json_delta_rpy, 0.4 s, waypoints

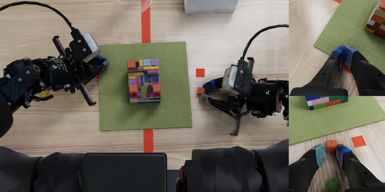R 244 -124 12, 25 83 -49, 96 -30 -1, 14. L 315 86 13, 38 -70 -61, -88 -47 0, 0. Camera -15 -2 849, 29 1 -96, -3 -100 -1

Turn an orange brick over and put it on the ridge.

{"right": {"position": {"x": 3.8, "y": -0.3, "z": 0.6}, "rotation": {"roll": -0.3, "pitch": -0.6, "yaw": 0.3}, "grip": 0.28}, "left": {"position": {"x": 0.8, "y": -0.9, "z": 2.0}, "rotation": {"roll": -0.5, "pitch": -0.2, "yaw": 0.1}}}
